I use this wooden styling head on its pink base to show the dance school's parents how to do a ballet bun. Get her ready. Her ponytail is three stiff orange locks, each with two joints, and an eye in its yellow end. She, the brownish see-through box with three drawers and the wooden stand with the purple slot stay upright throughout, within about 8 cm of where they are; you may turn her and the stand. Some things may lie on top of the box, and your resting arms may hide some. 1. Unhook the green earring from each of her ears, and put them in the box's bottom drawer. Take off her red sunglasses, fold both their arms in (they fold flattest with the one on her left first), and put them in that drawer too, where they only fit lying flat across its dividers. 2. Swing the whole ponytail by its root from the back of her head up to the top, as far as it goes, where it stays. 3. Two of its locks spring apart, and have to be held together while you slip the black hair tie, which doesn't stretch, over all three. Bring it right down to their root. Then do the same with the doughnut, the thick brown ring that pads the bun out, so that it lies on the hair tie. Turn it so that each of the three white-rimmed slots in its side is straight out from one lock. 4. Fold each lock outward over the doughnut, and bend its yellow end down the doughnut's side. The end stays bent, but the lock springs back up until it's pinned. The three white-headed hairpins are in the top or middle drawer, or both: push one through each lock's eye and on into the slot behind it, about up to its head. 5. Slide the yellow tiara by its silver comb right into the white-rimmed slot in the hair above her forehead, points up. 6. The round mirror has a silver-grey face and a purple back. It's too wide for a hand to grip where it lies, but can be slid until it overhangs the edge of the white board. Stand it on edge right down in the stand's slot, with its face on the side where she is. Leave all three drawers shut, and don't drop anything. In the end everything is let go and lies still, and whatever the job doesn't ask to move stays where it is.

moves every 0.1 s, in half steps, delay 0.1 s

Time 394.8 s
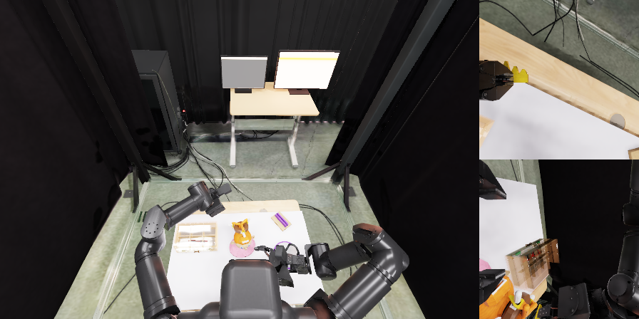C547 R520749328408534521522500597084e623668310 L474774410523592530546518413004e423695327

L467438455522538495498e401466435
L483442430519542492498e404470424
L495444410518542490498e409476414
L511448389517544489498e417484408
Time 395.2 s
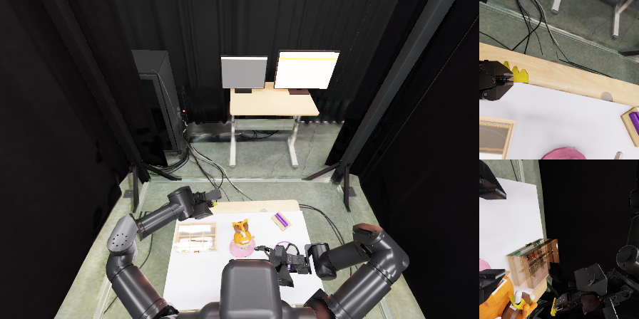C547 R520749328408534521522500597084e623668310 L468760400537585537523530408004e403689313

L525450374514544486498e426492403
L536452363513544484498e436500402
L545454360514542486498e449508405
L549456362514540486498e459514411
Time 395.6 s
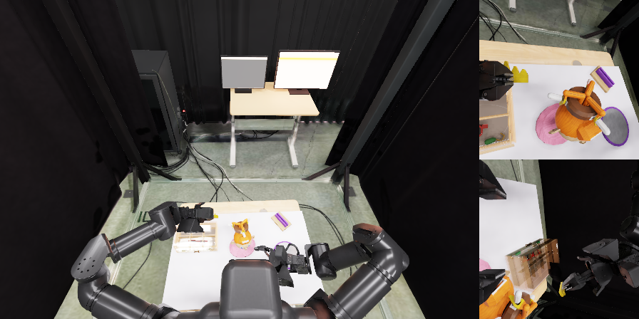C547 R520749328408534521522500597084e623668310 L472749376556576532499540408004e389687293

L550458369511538485498e469518419
L546462383510532487498e478518430
L541468403511526488498e484518443
L531478425509520492498e491514458
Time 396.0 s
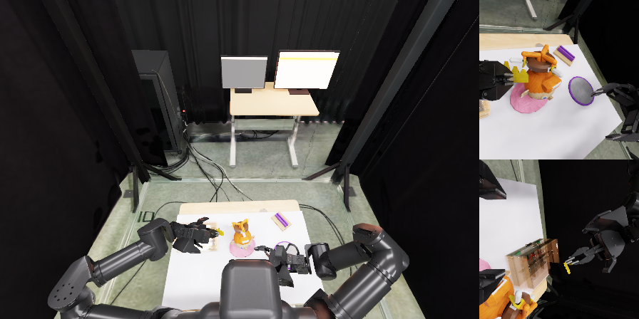C547 R520749328408534521522500597084e623668310 L482741351570568523482549415004e383691278

L518488453505512496498e495508475
L507496481e498502491
L502500496
hold
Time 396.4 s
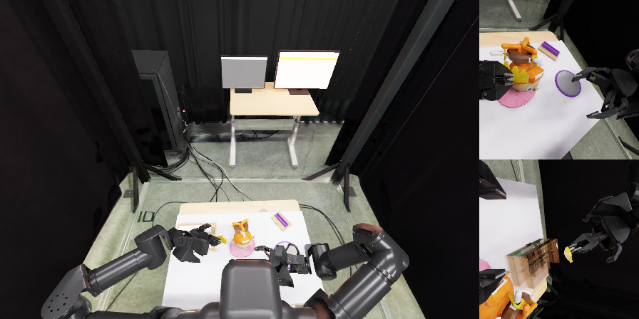C547 R520749328408534521522500597084e623668310 L485738344573565521477552418004e381692273

hold
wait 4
L502500506504502499498e501498504
L509496526514504498498e504494517
L521488550529508497498e508488535
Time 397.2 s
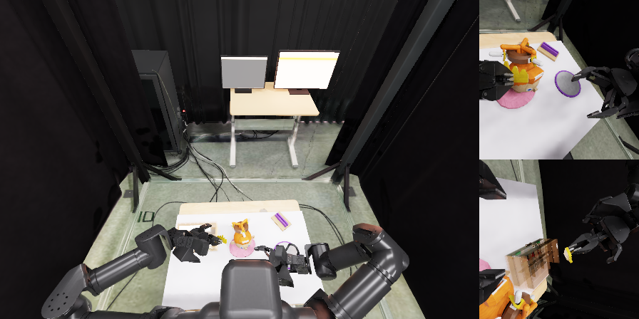C547 R520749328408534521522500597084e623668310 L485738345574564521476555420004e382692275

L536482564543514495498e514482551
L550480563552522493498e520480564
L564486548552532490498e528480573
L575494523551542489498e535480583
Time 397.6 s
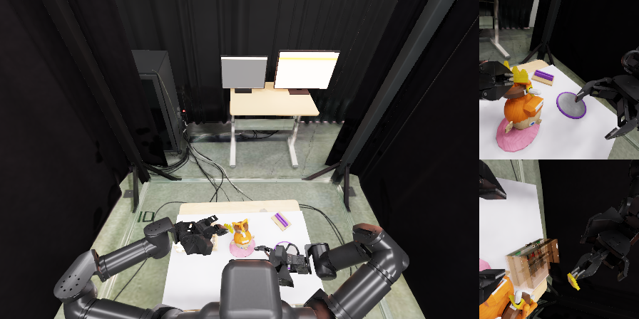C547 R520749328408534521522500597084e623668310 L495733356580551530470579446003e385688285

L577508492545550488498e544482583
L572526461538558489498e550486584
L558542435526562491498e554492580
L537556419516562494498e557496575
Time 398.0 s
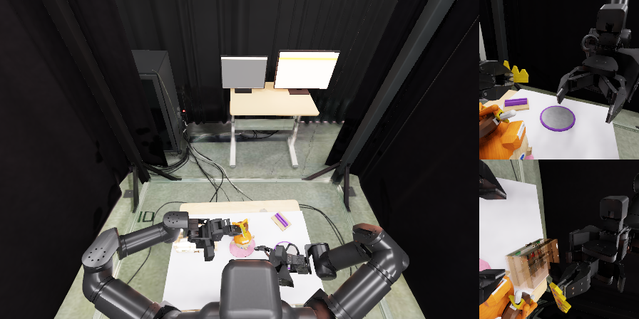C547 R520749328408534521522500597084e623668310 L510735352593536510466593487003e394685302

L517560415507560496498e558500566
L498560420500554500498e555502556
L489552434495544504498e549504545
L484540453494532505498e537504532
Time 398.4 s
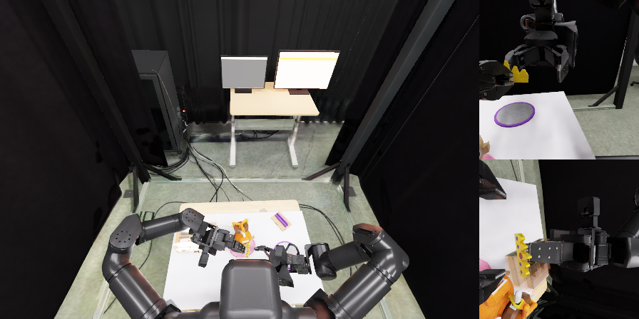C547 R520749328408534521522500597084e623668310 L513746334590534472467594507003e405684315

L489522475496518501498e521504519
L496508493e508502506
hold
hold
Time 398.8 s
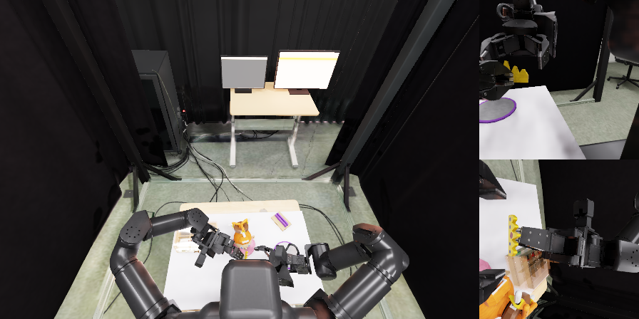C547 R520749328408534521522500597084e623668310 L512750329585534461466594508003e410685319

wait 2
R487504503
R477510507
R471512503
R476510502
